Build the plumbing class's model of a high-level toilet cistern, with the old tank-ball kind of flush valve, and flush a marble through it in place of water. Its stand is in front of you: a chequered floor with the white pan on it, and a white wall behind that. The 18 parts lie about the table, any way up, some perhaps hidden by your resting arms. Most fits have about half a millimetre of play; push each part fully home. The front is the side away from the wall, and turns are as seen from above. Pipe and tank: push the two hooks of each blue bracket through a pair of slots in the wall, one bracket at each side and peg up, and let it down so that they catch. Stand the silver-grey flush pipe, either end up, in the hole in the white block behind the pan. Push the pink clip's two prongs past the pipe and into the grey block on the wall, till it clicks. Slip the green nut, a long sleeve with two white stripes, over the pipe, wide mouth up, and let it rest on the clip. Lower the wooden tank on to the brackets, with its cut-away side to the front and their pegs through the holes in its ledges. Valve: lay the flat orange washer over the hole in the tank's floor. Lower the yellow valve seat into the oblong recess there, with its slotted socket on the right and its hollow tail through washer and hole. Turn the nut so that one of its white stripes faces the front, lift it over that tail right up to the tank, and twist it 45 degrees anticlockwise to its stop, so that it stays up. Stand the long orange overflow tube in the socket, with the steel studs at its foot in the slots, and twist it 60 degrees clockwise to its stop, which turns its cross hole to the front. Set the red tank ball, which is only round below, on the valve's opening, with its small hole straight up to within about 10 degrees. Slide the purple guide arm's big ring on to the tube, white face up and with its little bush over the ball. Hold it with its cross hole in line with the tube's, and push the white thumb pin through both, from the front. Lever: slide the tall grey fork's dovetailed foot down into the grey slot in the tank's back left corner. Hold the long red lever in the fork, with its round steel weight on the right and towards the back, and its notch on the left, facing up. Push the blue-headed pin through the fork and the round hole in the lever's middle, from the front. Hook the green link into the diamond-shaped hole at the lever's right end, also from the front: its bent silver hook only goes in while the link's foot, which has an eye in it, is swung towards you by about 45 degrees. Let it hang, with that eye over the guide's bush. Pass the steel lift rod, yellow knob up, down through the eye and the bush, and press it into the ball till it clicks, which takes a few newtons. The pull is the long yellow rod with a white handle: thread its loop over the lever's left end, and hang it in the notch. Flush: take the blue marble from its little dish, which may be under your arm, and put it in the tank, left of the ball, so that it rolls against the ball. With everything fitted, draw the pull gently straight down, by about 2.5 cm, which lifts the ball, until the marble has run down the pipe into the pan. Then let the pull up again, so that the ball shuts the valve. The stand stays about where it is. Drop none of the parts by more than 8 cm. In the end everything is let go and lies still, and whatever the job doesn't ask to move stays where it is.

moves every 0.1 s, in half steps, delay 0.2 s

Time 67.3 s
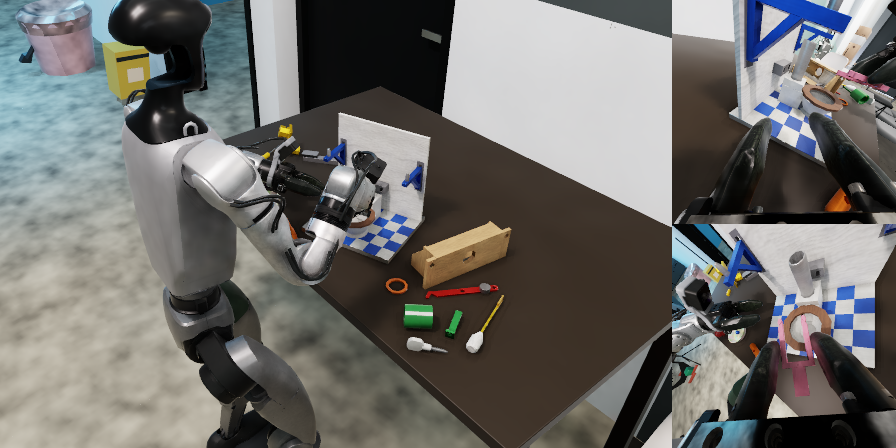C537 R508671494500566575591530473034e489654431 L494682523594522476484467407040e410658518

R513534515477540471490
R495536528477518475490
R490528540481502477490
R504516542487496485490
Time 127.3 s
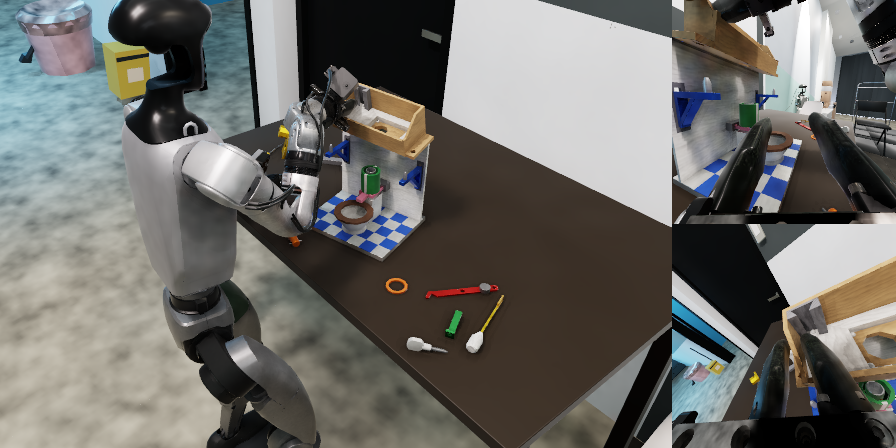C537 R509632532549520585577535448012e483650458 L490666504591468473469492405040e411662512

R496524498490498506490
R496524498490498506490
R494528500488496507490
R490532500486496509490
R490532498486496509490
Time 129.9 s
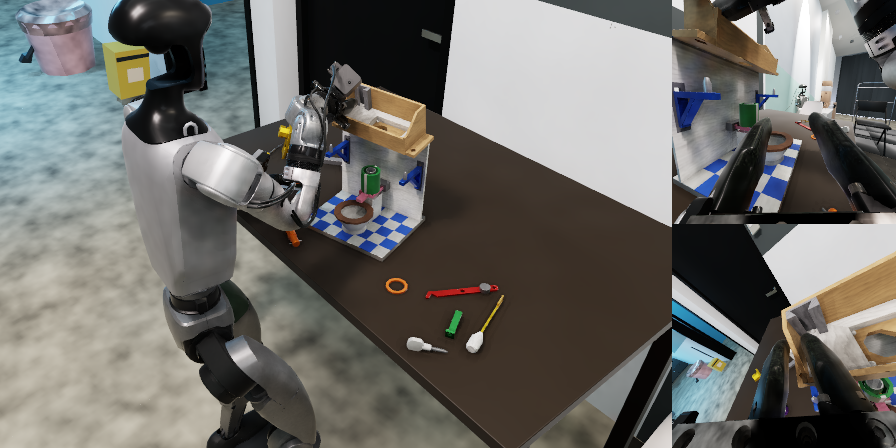C537 R509632532547526585576538447013e483649461 L490666504591468473469492405040e411662512

R494520498492498504490
R494522498492498504490
R494526498492498504490
R490532500490496506490
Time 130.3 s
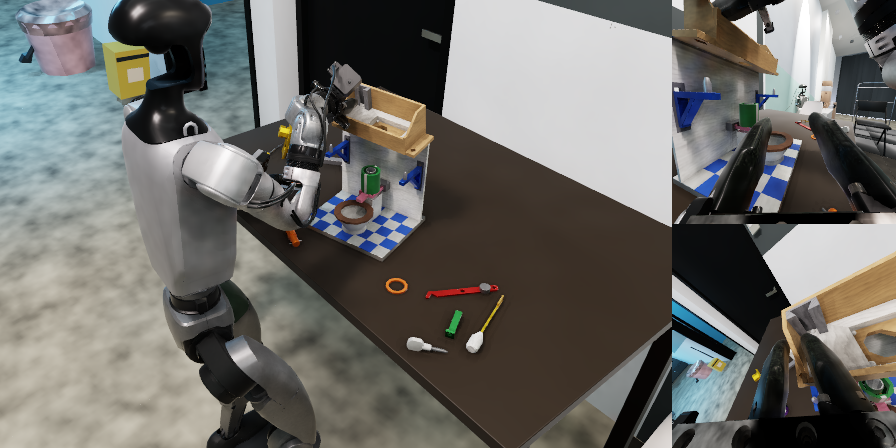C537 R509632532547526585575538447013e483649461 L490666504591468473469492405040e411662512

R490534500488496507490
R488540499486496509490
R488538499488494507490e500506494 Le502500500
R486544501486494509490
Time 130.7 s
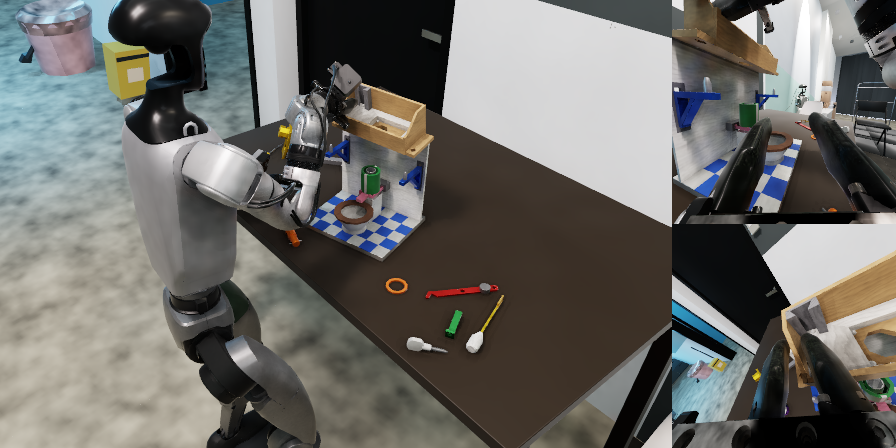C537 R509632532547526584575539446013e483649461 L490666504591468473469492405040e411662512

R484546501484494507490
R486552499482494509490
R500500500500500500490
hold
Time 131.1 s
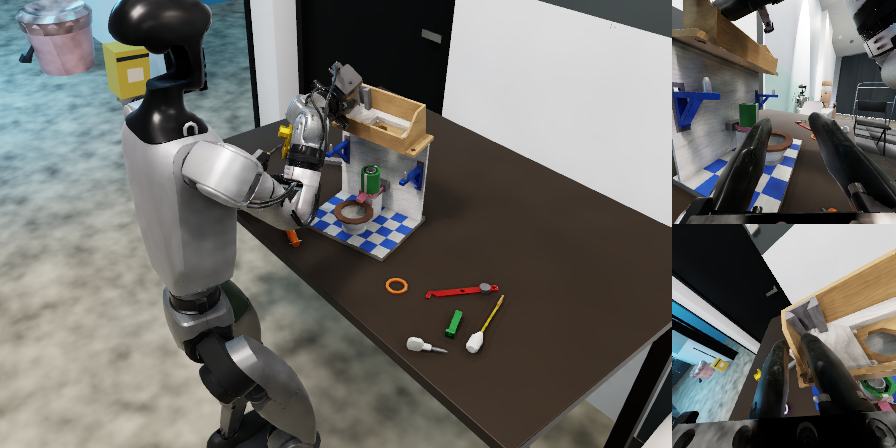C537 R509632532546526585575540447013e483648461 L490666504591468473469492405040e411662512

R500506498
R498508500
R498510500
R498516500
R496522500
R496526500
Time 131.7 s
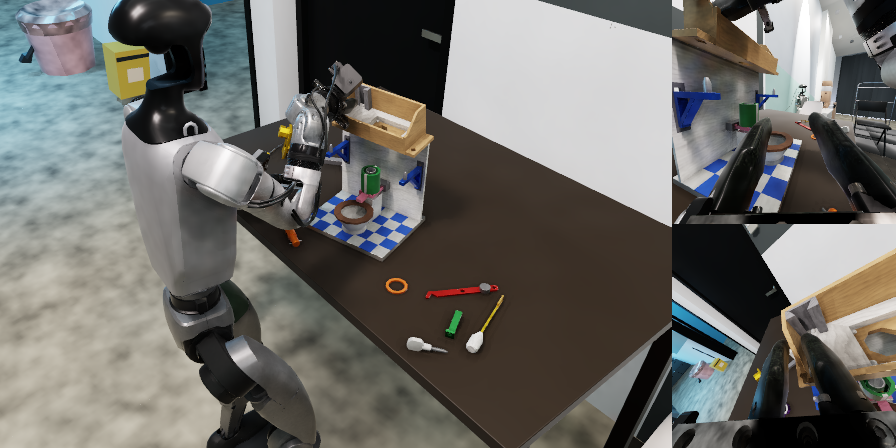C537 R509632532546527584574540446013e483648461 L490666504591468473469492405040e411662512

R496530498
R496534500494498502490
R496540500492498502490
R496544500490498502490
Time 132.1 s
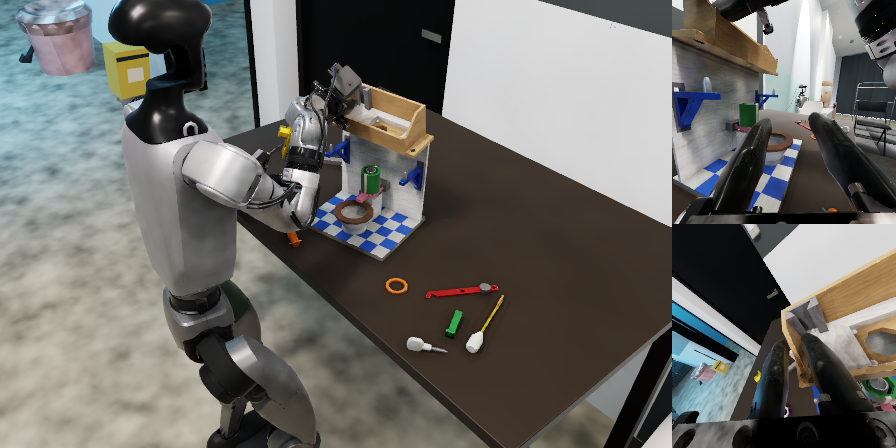C537 R509632532547524585575541447013e483649460 L490666504591468473469492405040e411662512

R496550498490498502490
R496554498488498503490
R496556496486498503490
R496560496484498505490
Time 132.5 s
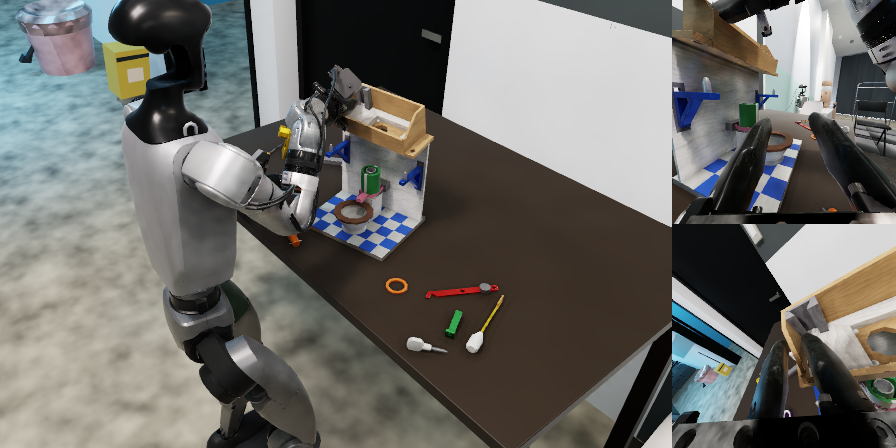C537 R509632532547520586575542449014e482650459 L490666504591468473469492405040e411662512

R496558496482498505490e499510486 Le502500500
R500500500500500500490
R500500500
R502510498
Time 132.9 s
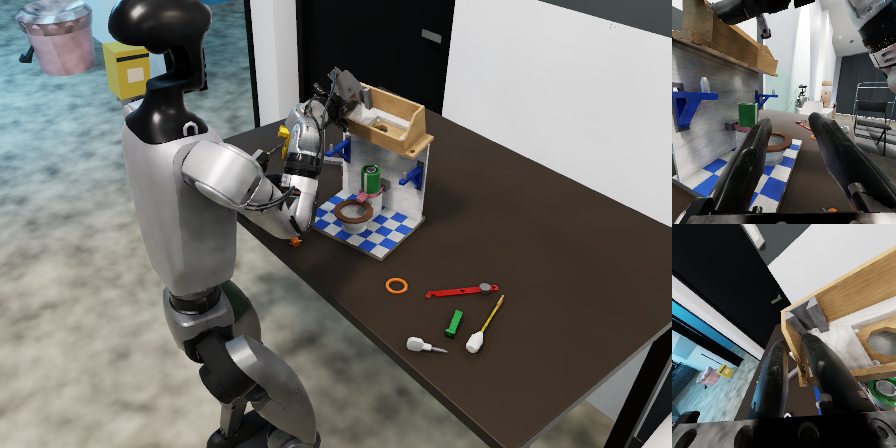C537 R509632532547518586575543450014e482651458 L490666504591468473469492405040e411662512

R500512498
R500514498
R498520498492500502490
R496526498490498504490
R496528496488498507490
R494532498486496507490
R492538498484496509490
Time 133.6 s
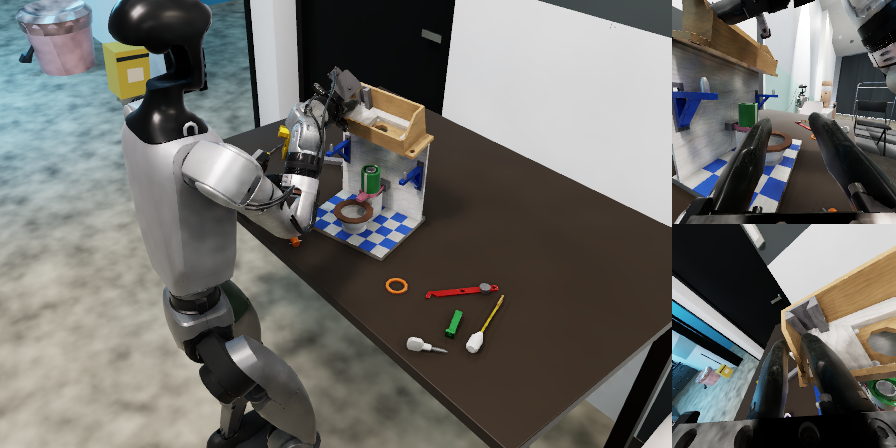C537 R509632532547518586575543450014e483651458 L490666504591468473469492405040e411662512

R492540498484496509490
R490546496482494509490
R488550497480494511490
R486552497480494511490
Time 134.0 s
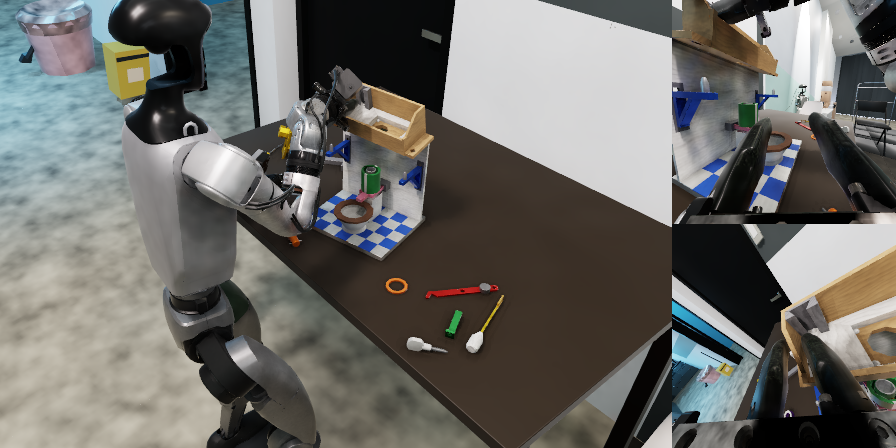C537 R509632532546520586575543450014e483650459 L490666504591468473469492405040e411662512

R500500500500500500490
R500500500500500500490
R500506498
R500508498
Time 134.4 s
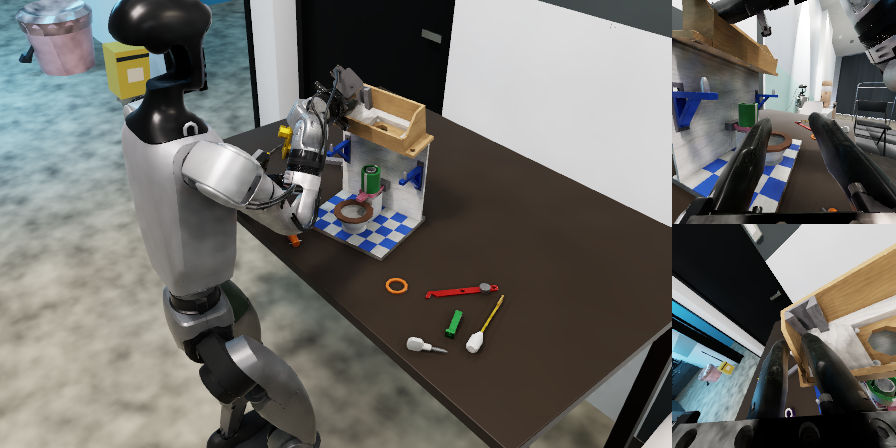C537 R509632532546522586574544450015e483650459 L490666504591468473469492405040e411662512

R498516498494500502490
R496522498492498504490
R496524498490498504490
R494528498488496507490
R490534498488496509490
R490536498488496509490
R488540499486496509490
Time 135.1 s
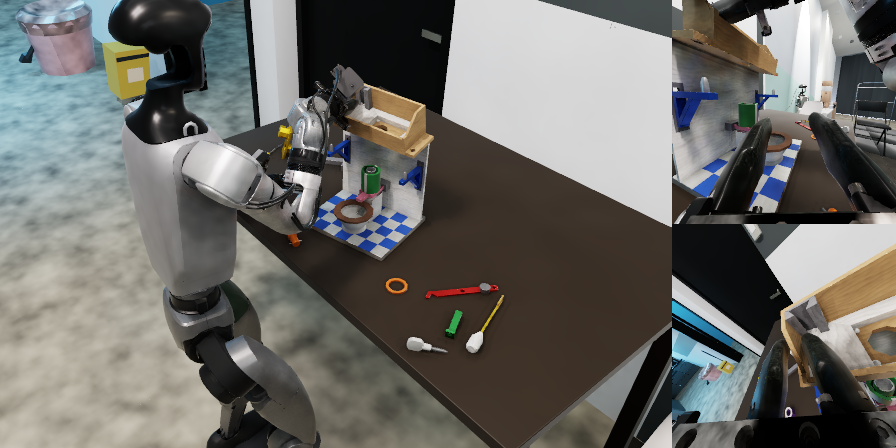C537 R509632532545523586574544450015e483649459 L490666504591468473469492405040e411662512

R486546499484494509490
R486548499482494509490
R484554499480492511490
R500500500500500500490
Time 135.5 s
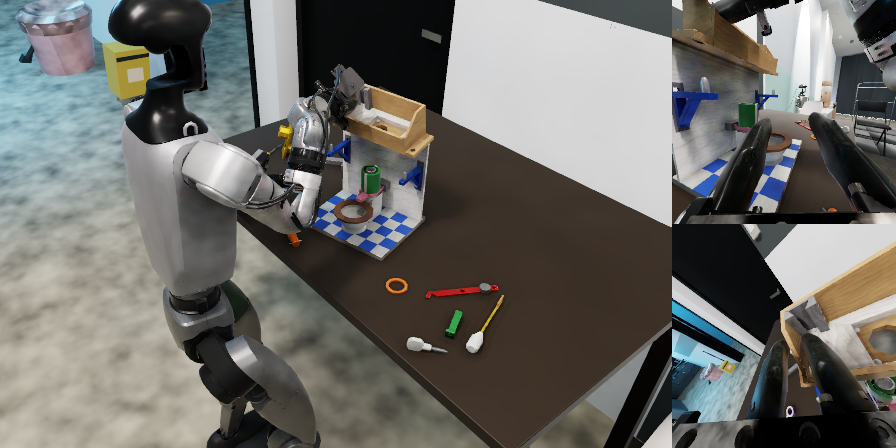C537 R509632532545523586574545450015e483649460 L490666504591468473469492405040e411662512

R500500500500500500490
R502506498
R500510498
R498516498494500502490
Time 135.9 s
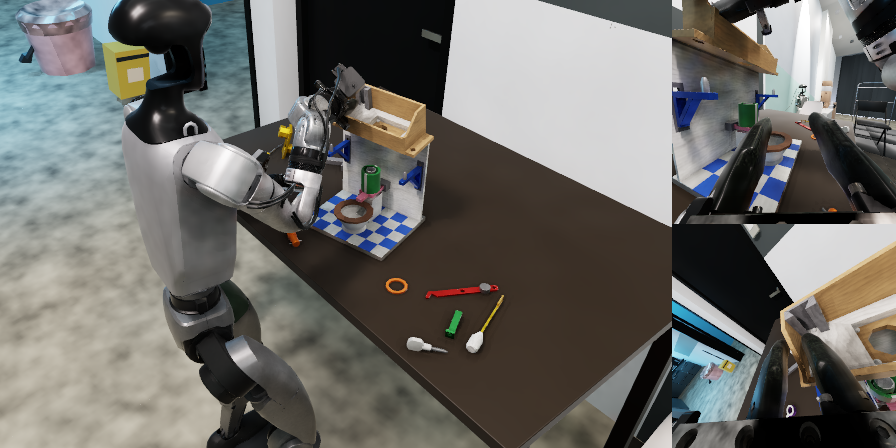C537 R509632532544524586573545450015e484649460 L490666504591468473469492405040e411662512

R496522498492498504490
R494526498492498504490
R492528498490498504490
R490534498488496507490
R490536498488496507490
R486540499486494509490
R486546499484494509490
R484550499484494509490
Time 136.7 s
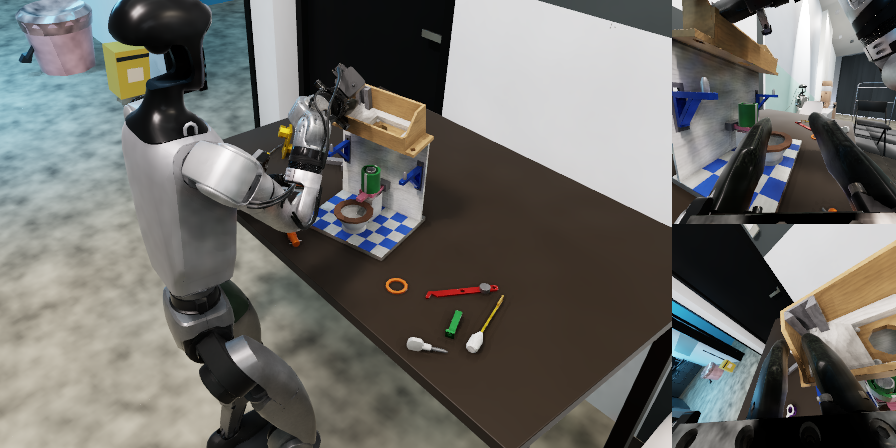C537 R509632532544524586573546450015e483649460 L490666504591468473469492405040e411662512

R482554499482492509490
R500500500500500500490
R500500500
R500510498
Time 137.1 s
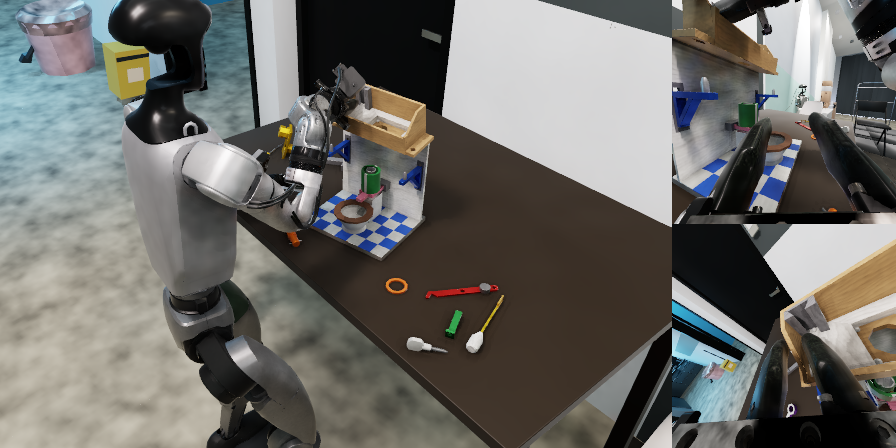C537 R509632532544525586573546450015e484649460 L490666504591468473469492405040e411662512

R500512498
R500512498
R500514498
R498520498494500504490
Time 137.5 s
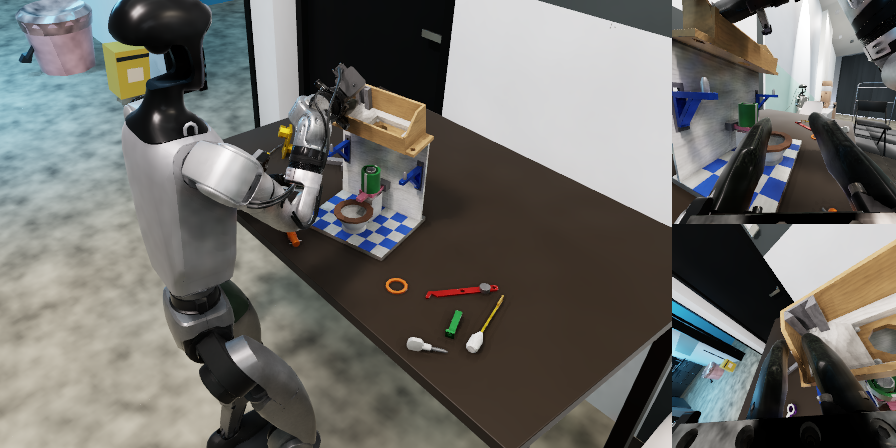C537 R509632532544525586573546450015e484649460 L490666504591468473469492405040e411662512

R496526498492500504490
R496528498490498504490
R494532498490498506490
R490536498488496507490
R490538498488496509490
R488544499486496509490
R486550499484494509490
R486548499484494509490e498508492 Le502500500
R500500500500500500490
hold
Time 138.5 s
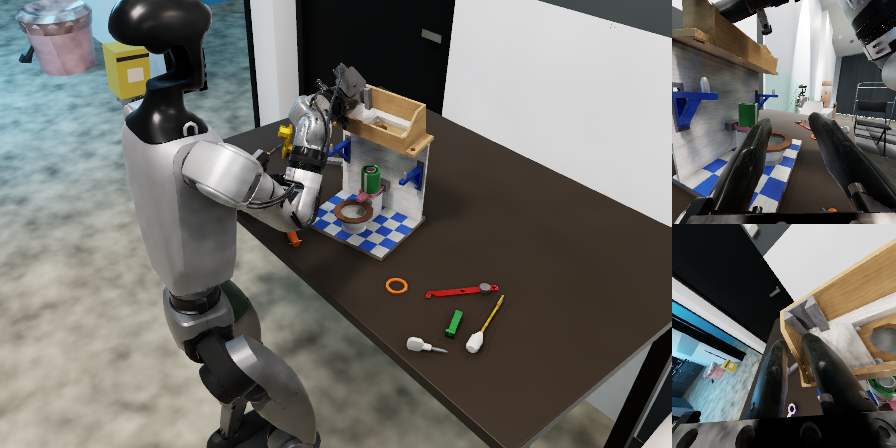C537 R509632532543525587572547450015e483649460 L490666504591468473469492405040e411662512

R502506498
R498508498
R498510500
R500518498
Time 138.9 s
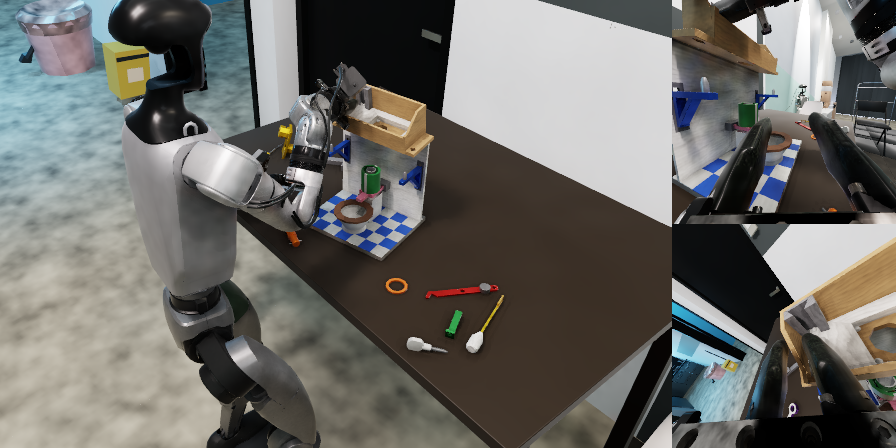C537 R509632532543525586572548450016e484649460 L490666504591468473469492405040e411662512

R500524498
R498528500
R498530498
R498536498494498502490
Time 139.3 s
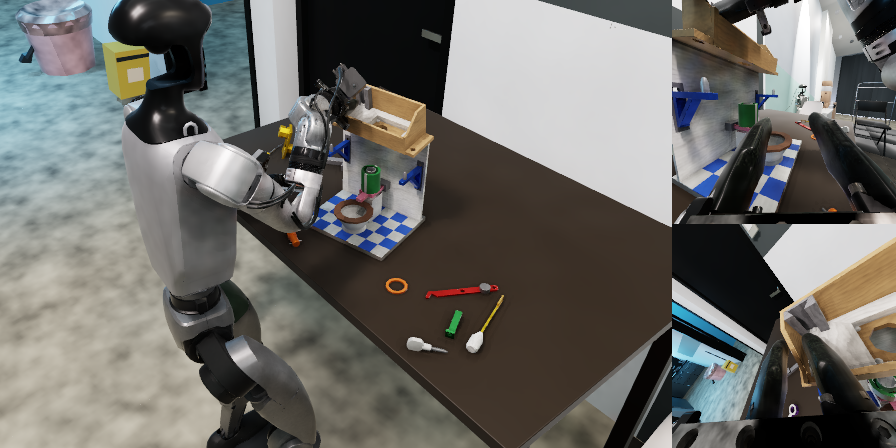C537 R509632532544524587572548450016e484649460 L490666504591468473469492405040e411662512

R498540498492498502490
R498546498490500502490
R498550498488500503490
R498554496488500505490
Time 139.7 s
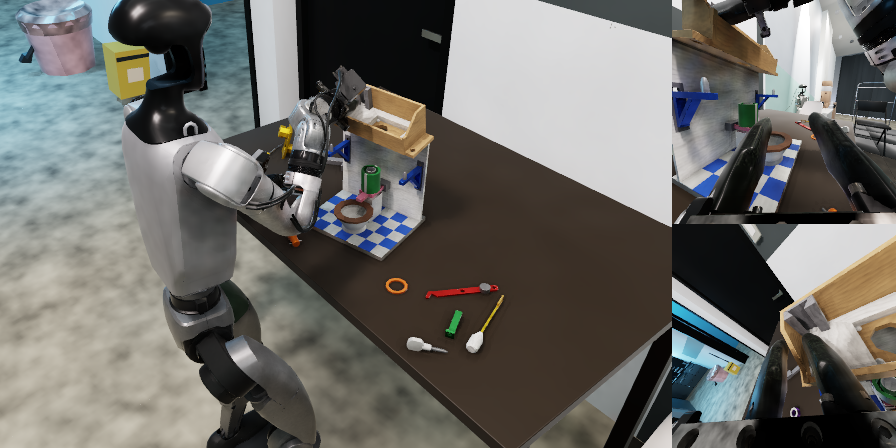C537 R509632533544521587573549452016e483650459 L490666504591468473469492405040e411662512

R496558496486498505490
R500500500500500500490
R500500500
R500510498
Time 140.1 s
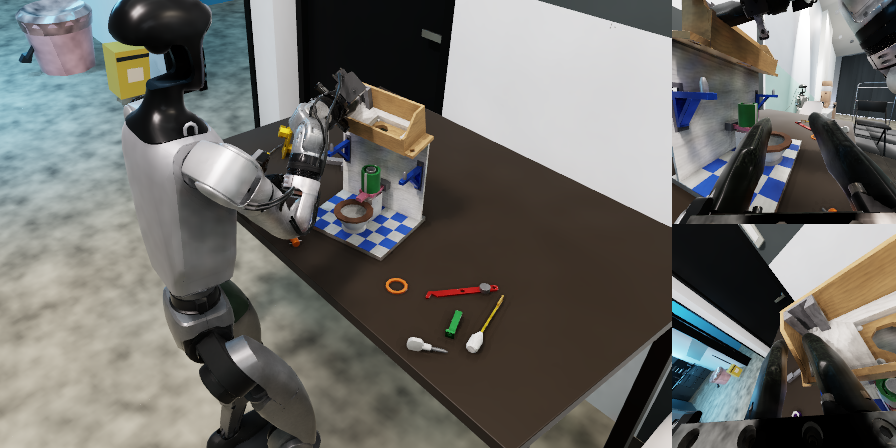C537 R509632533544517588573550453016e483651458 L490666504591468473469492405040e411662512

R500512498
R502514498
R502512496490504494490
R502510496481508485490
R500508496475510477490
R500508498473508475490
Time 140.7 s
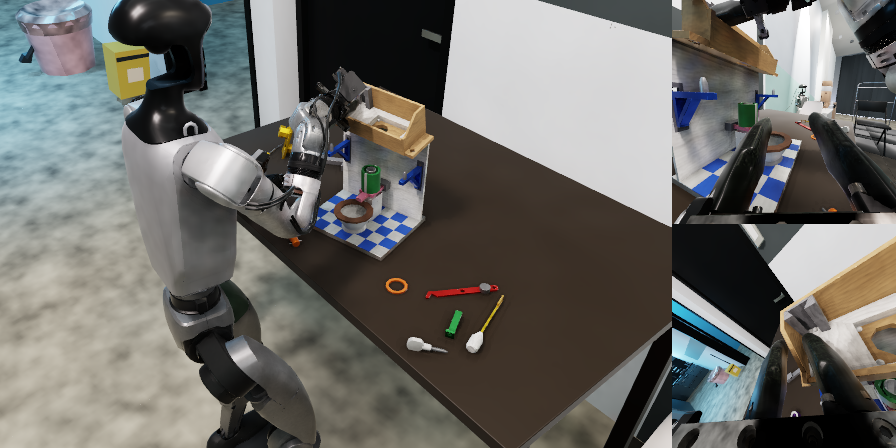C537 R509632533545519587574548452016e483650458 L490666504591468473469492405040e411662512

R500506498473508475487
R500502498475508475488
R500500498475510475489
R500498496475510475491
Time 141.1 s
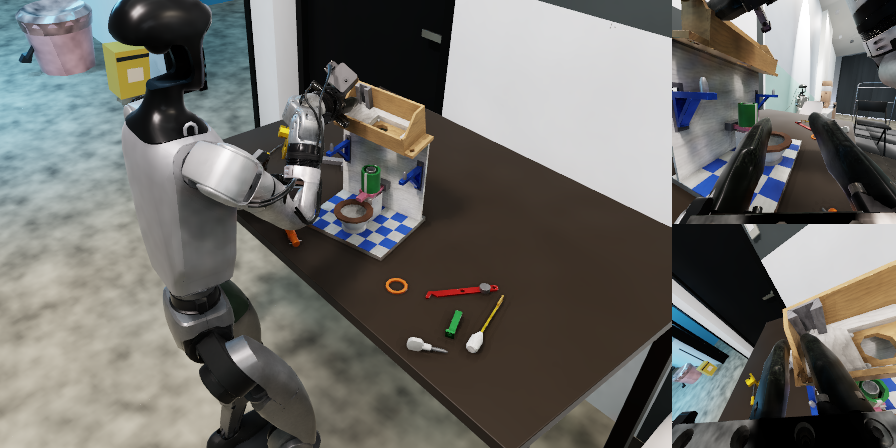C537 R510632533553524581576530442011e485647461 L490666504591468473469492405040e411662512

R502496496477510473492
R500494496479508473493
R500494498487506483494
R498494500494502490495
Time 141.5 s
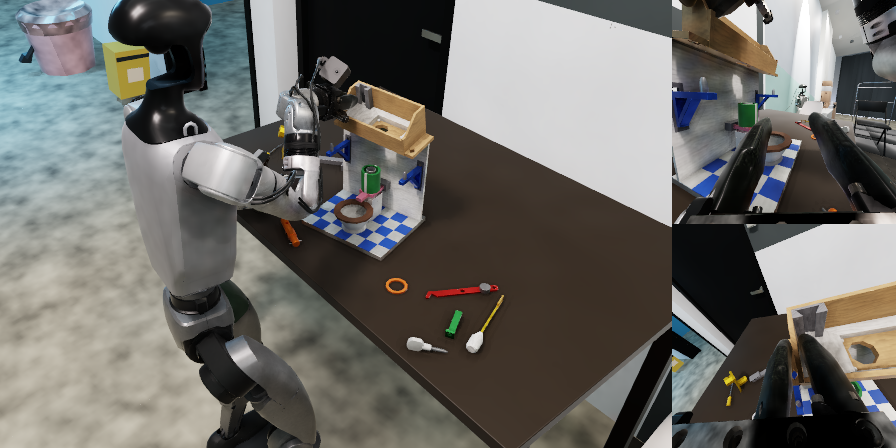C537 R510632532560528575576510435007e485644463 L490666504591468473469492405040e411662512

R498492500
R498492500
R498492500
R498492500
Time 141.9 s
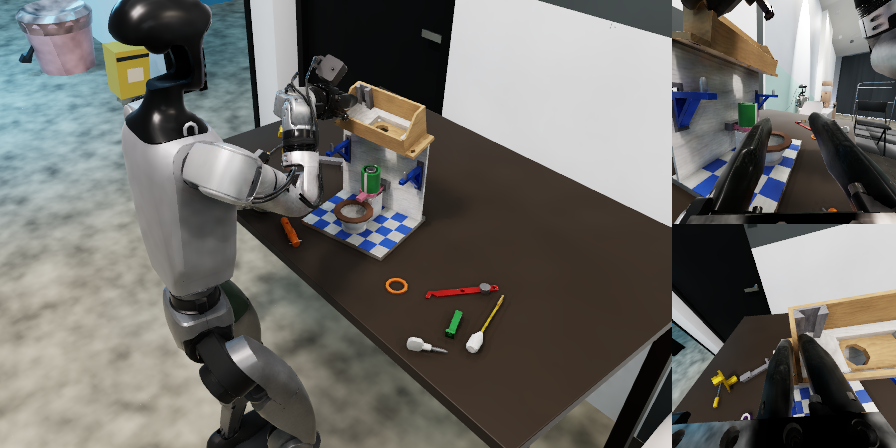C537 R510632532563529572575503433005e486643464 L490666504591468473469492405040e411662512

R498492500
R498494500
R498494500
R498494502
R498496500
R500496500
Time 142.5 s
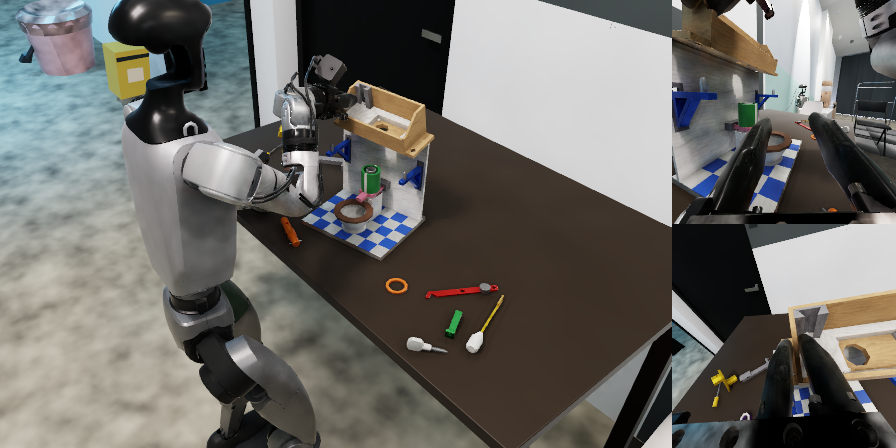C537 R510632532563528572575502434005e486643465 L490666504591468473469492405040e411662512

hold
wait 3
R498490496
R496482494
R492486492494498506496
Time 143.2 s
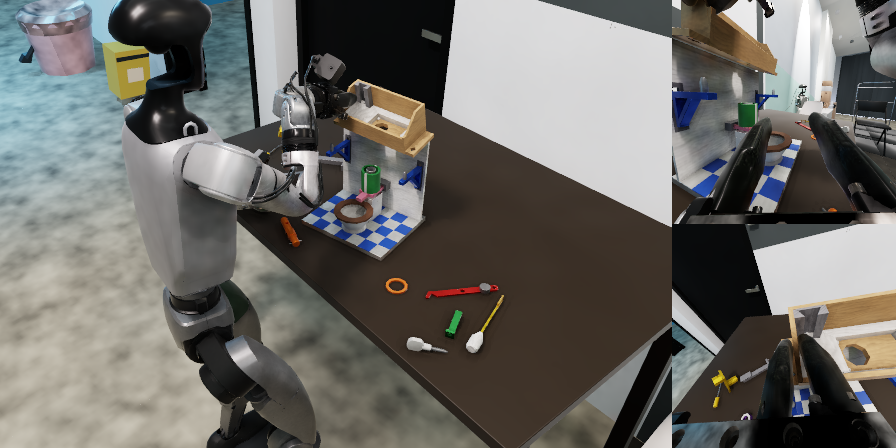C537 R510631532563527573575502434005e486643465 L490666504591468473469492405040e411662512

R488496495489496513496
R486502495485494515496
R488508495483494515496
R482518491479492515496
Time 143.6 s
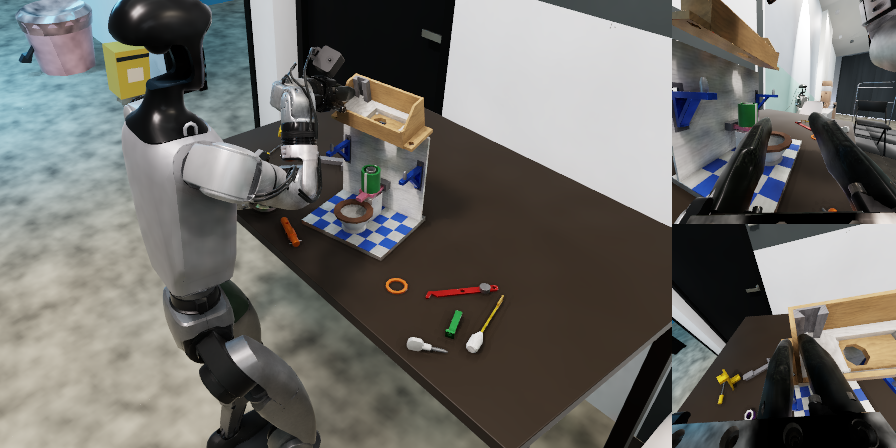C537 R509628531562531572575502434005e485641467 L490666504591468473469492405040e411662512

R477526487477488517496
R482530493483490513496
R492530498488494507496
R494530504494496502496
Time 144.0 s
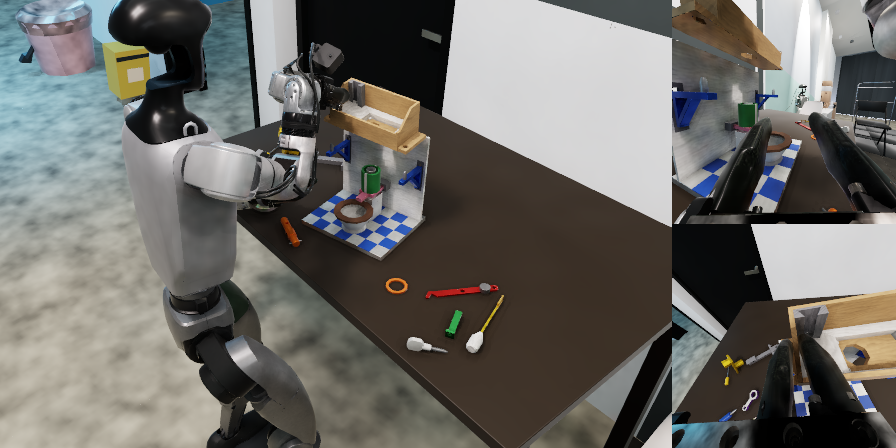C537 R506630530556544570578503437005e482639471 L490666504591468473469492405040e411662512

R494532506494496502496
R498530506
R500526504
R500524504
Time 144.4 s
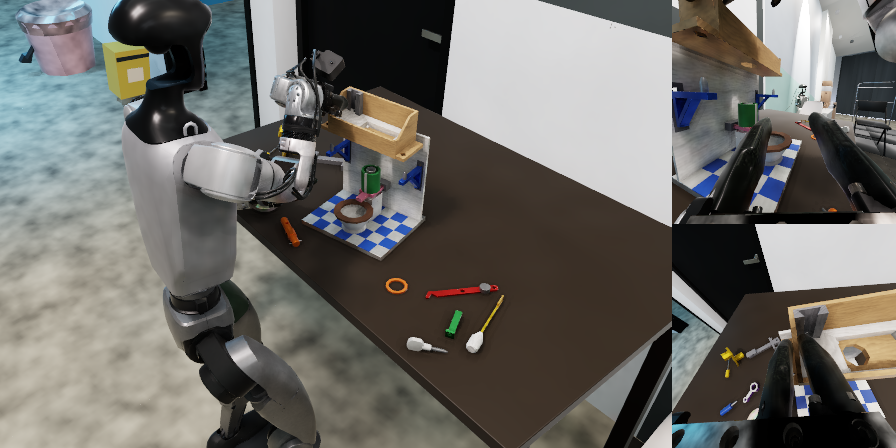C537 R505634530553548570579503438005e482640470 L490666504591468473469492405040e411662512

R498522504
R500522504
R500522504
R500520504
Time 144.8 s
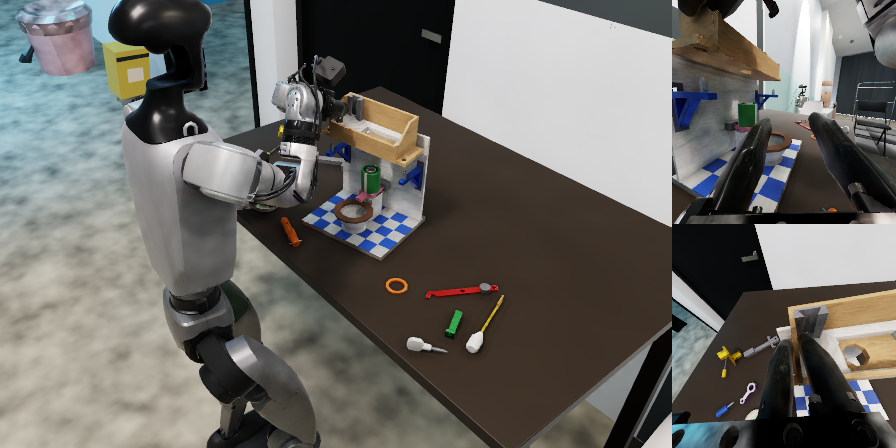C537 R505638531553548570578503438005e483641468 L490666504591468473469492405040e411662512

R498514502
R498510500
R498508500
R498508500
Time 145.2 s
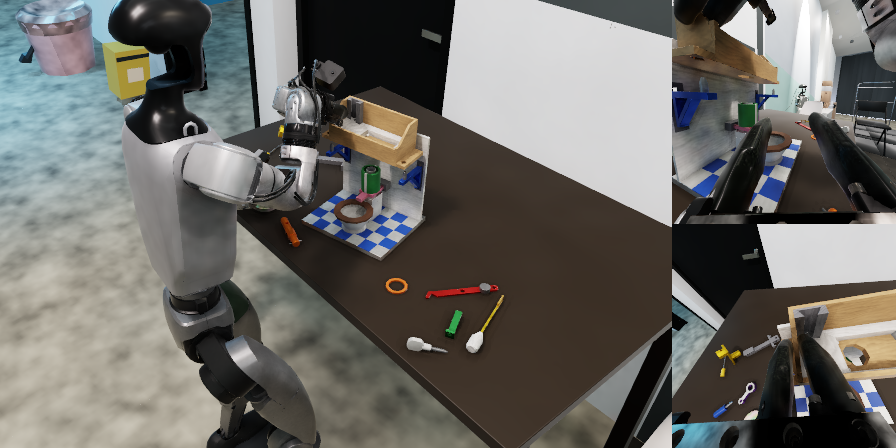C537 R505640532553548570579503439005e483642467 L490666504591468473469492405040e411662512

R500506498
R498506498
R498506498
R498504500
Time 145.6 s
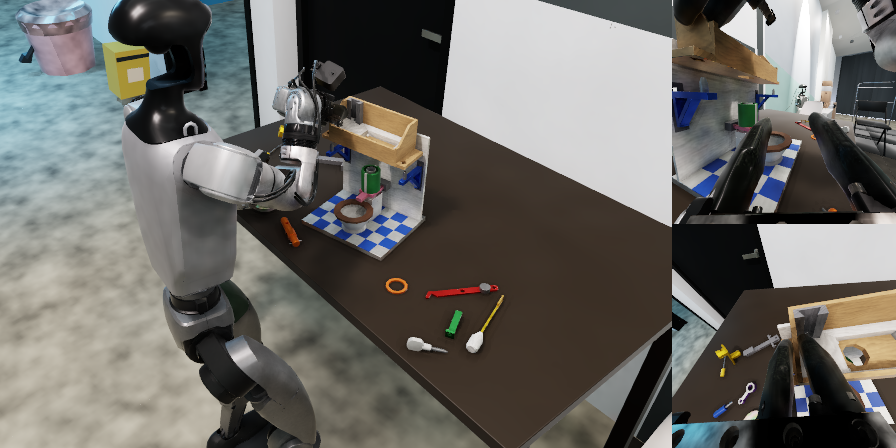C537 R505640532553548570579502439005e483642467 L490666504591468473469492405040e411662512

hold
hold
hold
R502506502
